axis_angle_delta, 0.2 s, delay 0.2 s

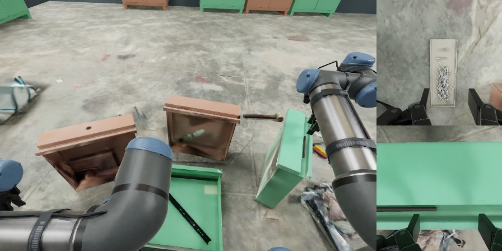R 472 -516 389, 0 0 -100, 89 -45 0, 70. L 135 605 258, 0 0 -100, 91 42 0, 48. Camera -77 26 927, 71 -1 -71, 2 -100 3

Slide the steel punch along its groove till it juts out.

right position: -0.1 0.1 -0.7; rotation: 0.43 -0.74 0.51 0.1; gripper: 0.6
left position: 0.0 0.0 0.0; rotation: -0.29 0.07 0.95 0.1; gripper: 4.8
